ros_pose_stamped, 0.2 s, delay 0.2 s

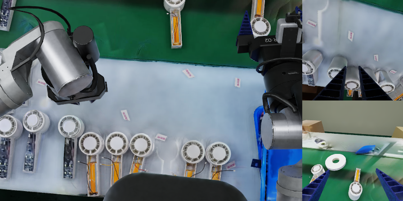R 537 -215 217, 95 15 -27, 17 -99 4, 103. L 336 175 94, 0 -1 -100, 25 -97 1, 28. Camera 122 1 1129, 22 2 -98, 10 -100 0
right_pose: {position: {x: 0.5374, y: -0.2146, z: 0.2167}, orientation: {x: -0.792, y: -0.079, z: -0.604, w: 0.035}}
right_gripper: {position: 0.1034}
left_pose: {position: {x: 0.3362, y: 0.1754, z: 0.0940}, orientation: {x: 0.992, y: 0.125, z: -0.002, w: 0.007}}
left_gripper: {position: 0.0285}

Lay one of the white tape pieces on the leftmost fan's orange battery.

left_pose: {position: {x: 0.3844, y: 0.1921, z: 0.0353}, orientation: {x: 0.997, y: 0.076, z: 0.005, w: -0.002}}
left_gripper: {position: 0.0293}
